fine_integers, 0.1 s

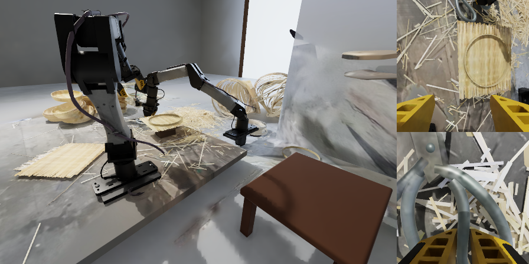R 457 5 113, 21 14 -97, 55 -83 0, 12. L 207 174 330, 34 -36 -87, -10 -93 35, 56. Camera -520 437 458, 70 -59 -40, -65 -76 0
45719,525,11339,-29137,-8753,-3693,1186,20702,17440,33035,27244,-547,5013,5641

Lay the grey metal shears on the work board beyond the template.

46357,2197,11190,-28939,-8701,-4379,0,20694,17442,33038,27263,-563,5018,5682
